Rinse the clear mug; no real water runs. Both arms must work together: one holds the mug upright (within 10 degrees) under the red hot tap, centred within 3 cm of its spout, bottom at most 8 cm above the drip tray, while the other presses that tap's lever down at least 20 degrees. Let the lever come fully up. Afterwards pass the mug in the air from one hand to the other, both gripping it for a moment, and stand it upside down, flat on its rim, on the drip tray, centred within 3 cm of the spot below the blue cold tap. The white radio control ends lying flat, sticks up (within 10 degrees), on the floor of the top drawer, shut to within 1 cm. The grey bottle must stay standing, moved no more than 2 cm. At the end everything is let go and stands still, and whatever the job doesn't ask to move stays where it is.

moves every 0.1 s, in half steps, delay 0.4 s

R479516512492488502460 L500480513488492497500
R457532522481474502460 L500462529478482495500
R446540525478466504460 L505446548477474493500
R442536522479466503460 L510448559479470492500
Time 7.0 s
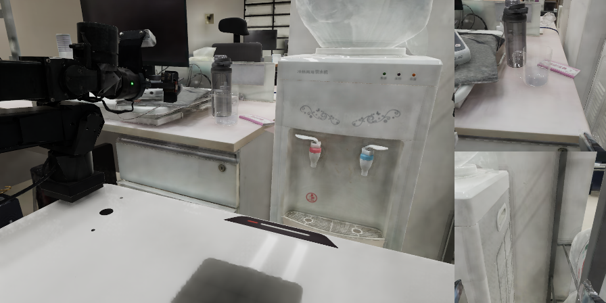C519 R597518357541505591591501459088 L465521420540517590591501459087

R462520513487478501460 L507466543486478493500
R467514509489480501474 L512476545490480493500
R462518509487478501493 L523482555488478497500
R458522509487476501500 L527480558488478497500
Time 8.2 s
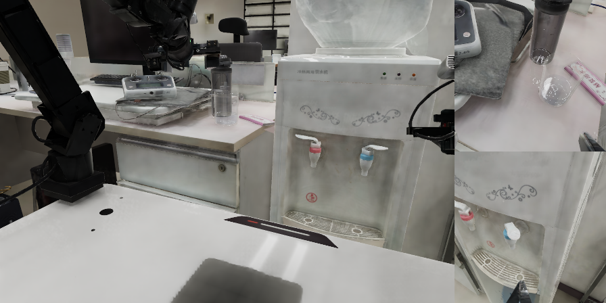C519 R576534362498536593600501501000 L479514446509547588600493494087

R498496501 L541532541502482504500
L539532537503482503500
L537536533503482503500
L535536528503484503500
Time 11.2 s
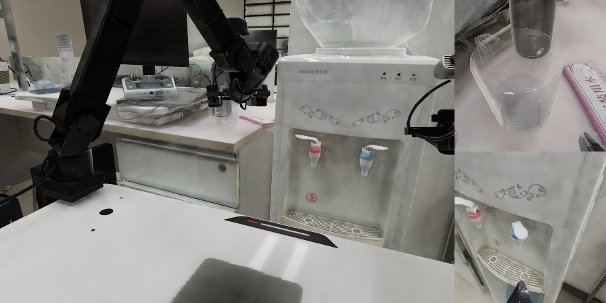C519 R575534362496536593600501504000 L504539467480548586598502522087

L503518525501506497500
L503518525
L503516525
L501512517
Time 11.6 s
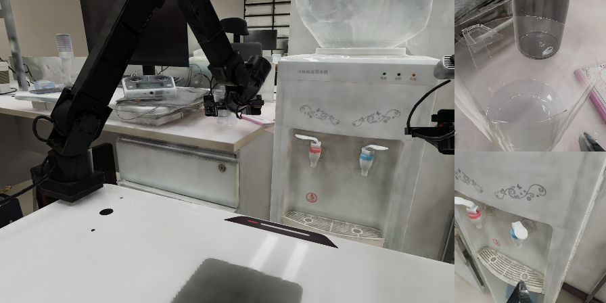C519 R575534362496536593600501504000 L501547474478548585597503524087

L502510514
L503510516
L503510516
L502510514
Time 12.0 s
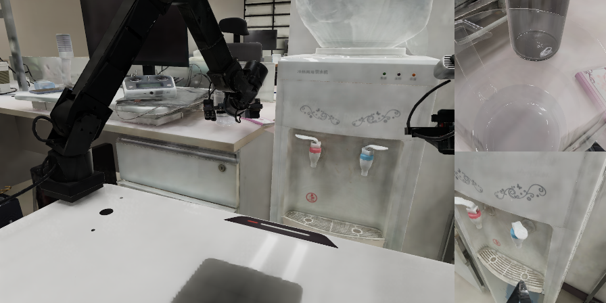C519 R575534362496536593600501504000 L500550478479547586597502523087

L502510514
L503508512
L506504508
L506502504
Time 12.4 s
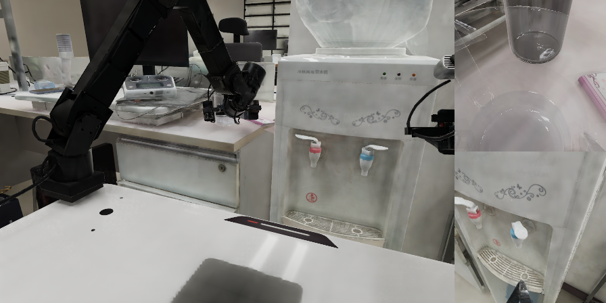C519 R575534362496536593600501504000 L500552481479547586597502523087

L505502502499504498460
L505502502499504498460
L505502502499504498460
L504502500497502499460
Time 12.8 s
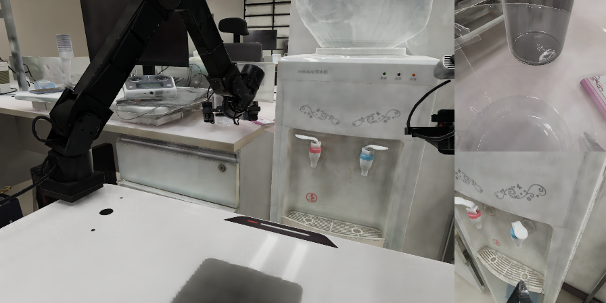C519 R575534362496536593600501504000 L500552482479547586597502523087

L503502501500502500460
L503504501500502500460
hold
hold
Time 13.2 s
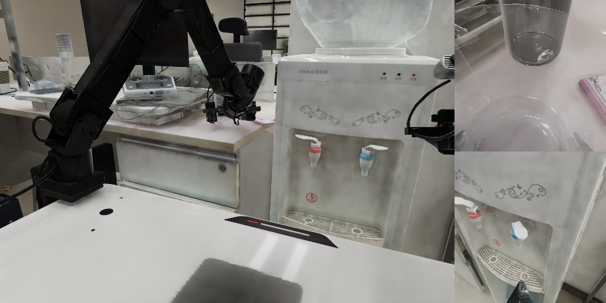C519 R575534362496536593600501504000 L500552482480547586598502522073

hold
hold
hold
hold
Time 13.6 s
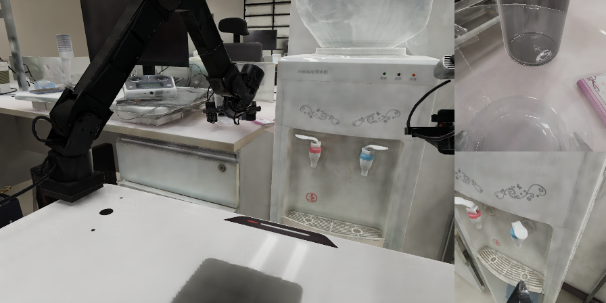C519 R575534362496536593600501504000 L500552483480547586598502521073

R487488524494500501500 L498484490
R474476549488498503500 L494464483
R476466557490502502500 L488454479498500501490
R474478558492504502500 L491454467504506498490
R469492561491502500500 L498460453505514497490
R468496559494502501500 L503466450506516499490
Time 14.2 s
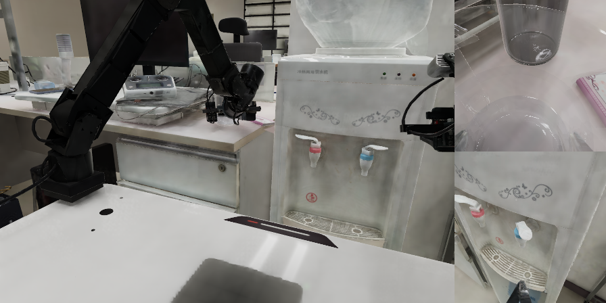C519 R572533365494539592600501506000 L500552482481548585598502520073

R464500556496502500500 L506468446508520498490
R460508556496504500500 L505470438509524496490
R460512552495504498500 L505474438509524496490
R458516548495504498500 L507474439509524496490
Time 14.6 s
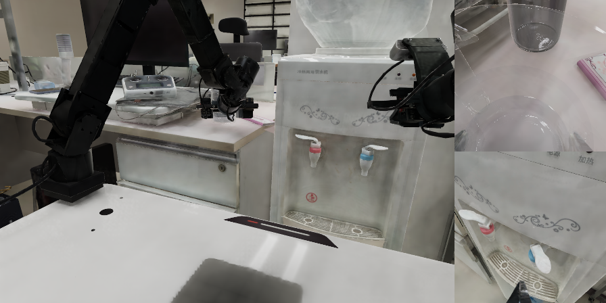C519 R566530376492546588600502508000 L499549473487551585599503513073

R455522545 L508474437509524496490
R456526542497502499500 L507474439509524496490
R476512524 L509476439509524496490
R495500509 L508476437509526496490
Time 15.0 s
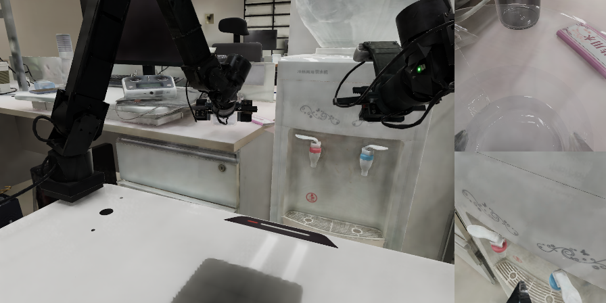C519 R556532388493551586600500508000 L499548458504552586600503494073

R503498501 L508478437509524496490
L509480439506524495490
L512482435506524495490
R504502498 L512482440506522495490
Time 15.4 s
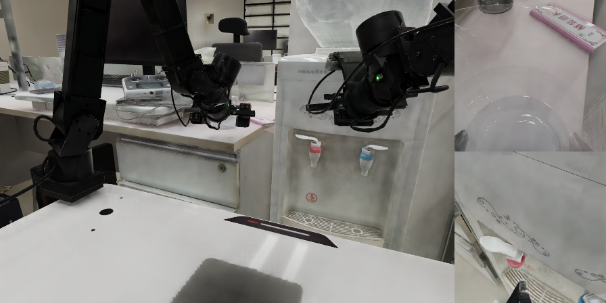C519 R550535393492552585600500509000 L499547444520552583597502476073

R504502498 L518490443506518495490
L524496443506516495490
L523496454506510495490
L527502463508502494490
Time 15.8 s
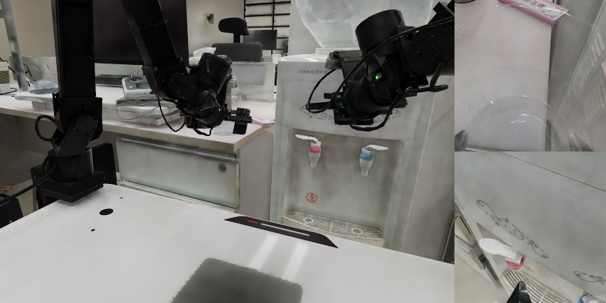C519 R550535393493552585600500508000 L500547431533552579592502461073

L534512464508498494490
L532510470506496495490
L538510478506490493490
L544516482506486493490
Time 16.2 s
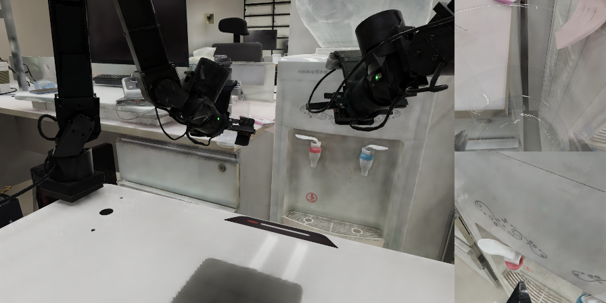C519 R551535393494552585600500508000 L505550418543551574586502449073

L545522479504486494490
L544524482506484493490
L544528482506482495490
L543530483505484496490
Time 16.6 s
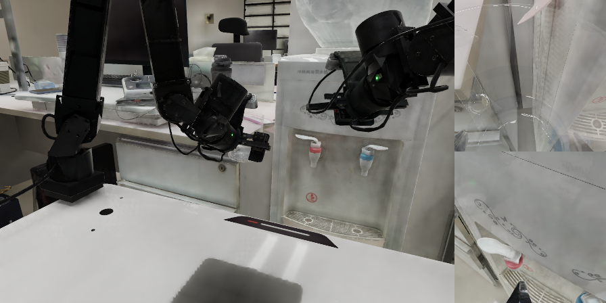C519 R551535393494552585600500508000 L512556412544552574585503448073

L541532483505482496490
L542534485505482497490
L539534484504482498490
L538536487504482498490
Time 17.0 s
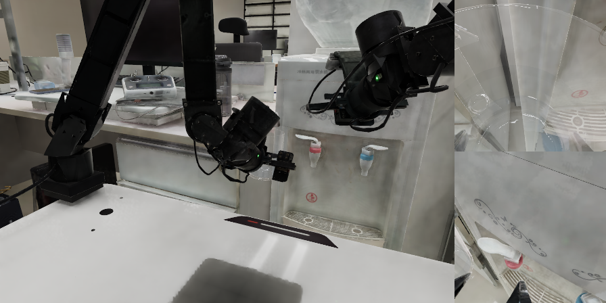C519 R551535393494552585600500508000 L523564406541551575587502451073

L535538490506480499490
L532536492506482499490
L517518499508484498490
L512510501508486498490
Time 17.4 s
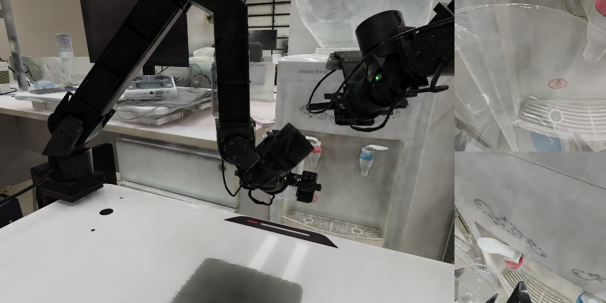C519 R551535393494552585600500508000 L533573401537552577590501456073

L512508503509486500490
L513508500509488500490
L508504503509488500490
L504498505509488500490
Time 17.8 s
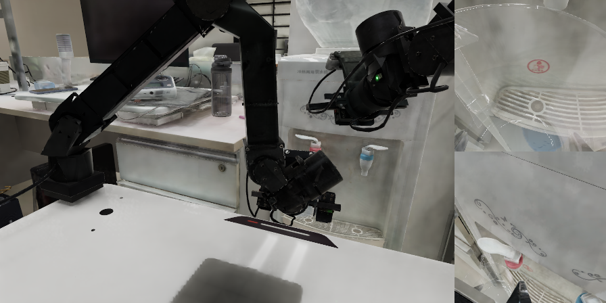C519 R551535393494552585600500508000 L540582398532553579593501462073

L503496505511490499490
L503494505511490499490
L503494505511492499490
L503492505510492498490
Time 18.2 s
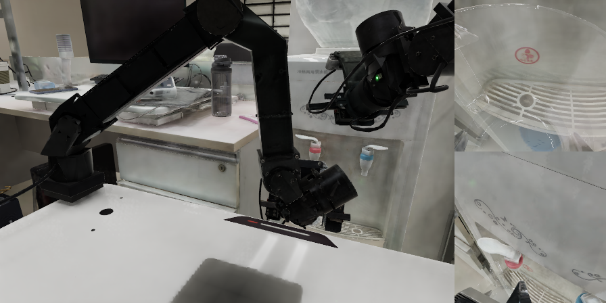C519 R551535393494552585600500508000 L544587397529554579594501465073

L501492506510492498490
L499486507511492499490
L495482509511492499490
L493480510511492499490
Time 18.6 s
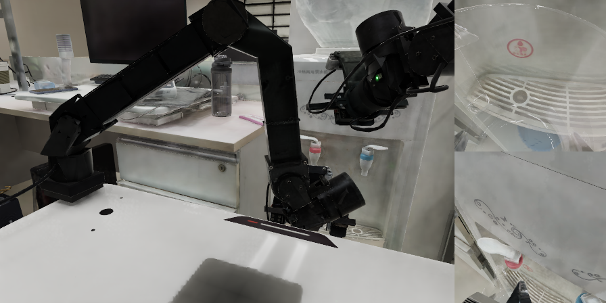C519 R551535393494552585600500508000 L545589396528554579594501466073

L493482510511492499490
L495480509511494499490
L495480509511494499490
L497484508508496498490
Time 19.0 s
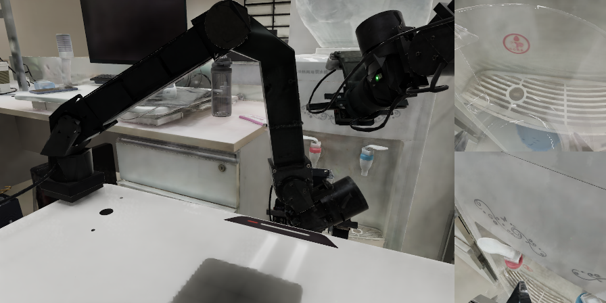C519 R551535393494552585600500508000 L546590396527554579594501467073

L498490505506496499490
L501492502
L501494502
hold
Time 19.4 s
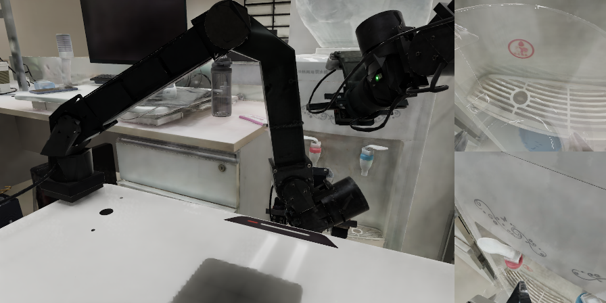C519 R551535393494552585600500508000 L545589396526552581595502469073

hold
hold
R488506517498502501500 L510506513502500499490
R475514531495504504500 L519514527505500497490
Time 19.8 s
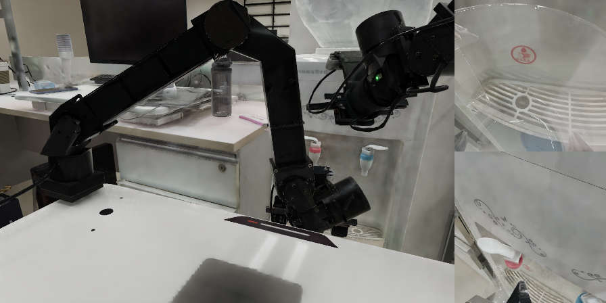C519 R551535393494552585600500508000 L545588397525550583595503470073

R466516540496504506500 L525520535507500497490
R466514540497504508500 L524524537508502498490
R467512542497504508500 L515514524
R465510543497506508500 L508506507
R464514541497506508500 L503504501
R467518539497506508500 L503506501
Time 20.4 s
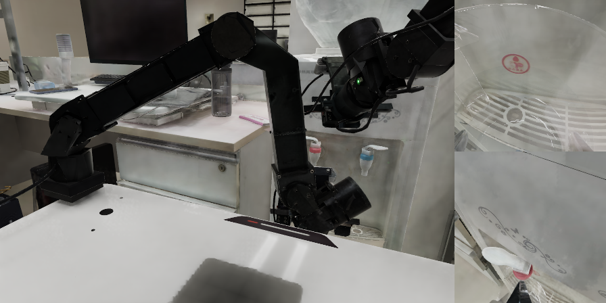C519 R546538398494554584600502506000 L549590401525547584596501471073

R480528523498504505500 L500506500
R492536512 L500504500
R506542504
R513548499
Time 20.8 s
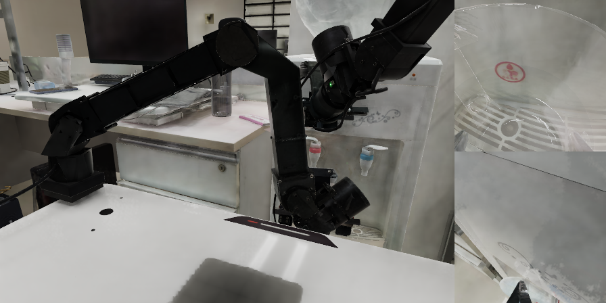C519 R538542407494556583600507503000 L550591403526546585595502470073

R517558490496504500500
R520566482489502496500
R522570477484502494500
R521566475481502493500
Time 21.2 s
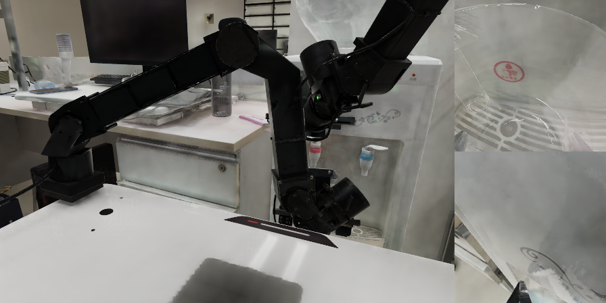C519 R536545409492552585599509504000 L550591403526545585595502470073

R523570469479504492500
R525574469476504491500
R526576466478504490500
R528578465477504489500
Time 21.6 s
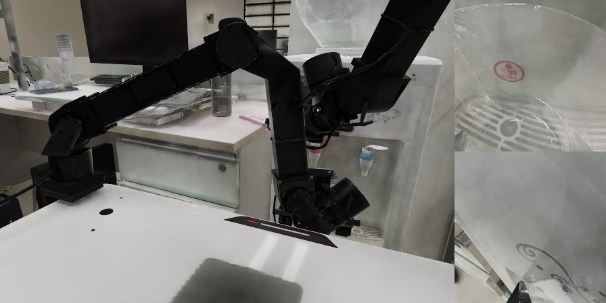C519 R535547410490547588599512505000 L550591403526545585595502470073

R530576464477504489500
R532576465474506488500
R532578465474506488500
R534574464474506486500
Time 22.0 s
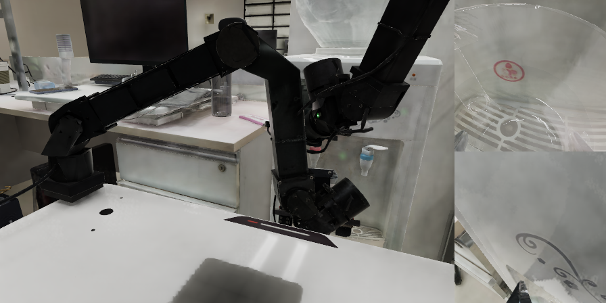C519 R535548410489545589599514506000 L550591403526546585595502470073

R535572466474506486500
R534574464474506486500
R534574464473506484500
R535574466473508484500
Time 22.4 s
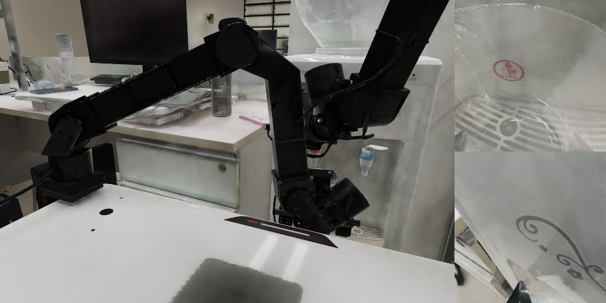C519 R534549410487544589599515507000 L550591403526546585595502470073

R535574466471508485500
R535574466471508485500
R536574464473508484500
R537574465473508484500
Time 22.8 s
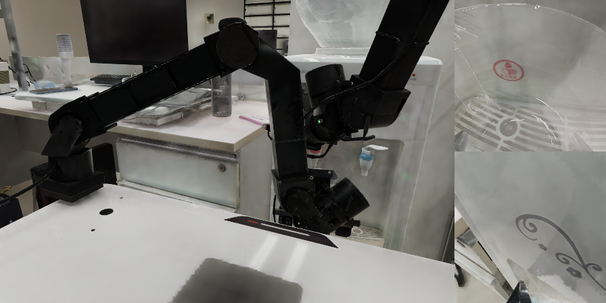C519 R534549410487543589599515507000 L550591403526546585595502470073

R537572465473508484500
R537572465473508484500
R537574465473508484500
R533544467473508484500
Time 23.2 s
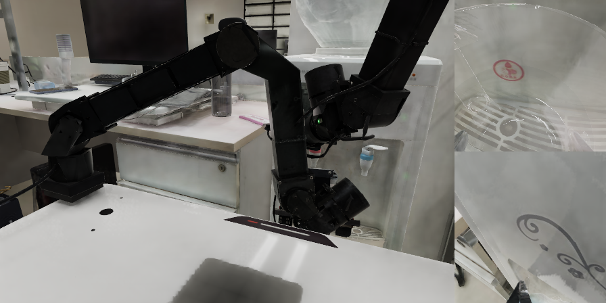C519 R534549410487543589599515507000 L550591403526546585595502470073

R531512468473508484500
R530506471475508485500
R523490478481508487500
R513476481482504491500
R505476482484500494500
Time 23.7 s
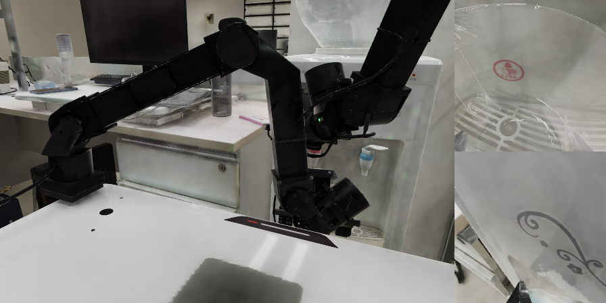C519 R535548408488548587599513506000 L550591403526546585595502470073

R517462479494500505500 L497494488496508502490
R535462466497500512500 L493488475493518503490
R546462457495500518500 L498480468493524503490
R528476470495498513500 L510478473495518498490
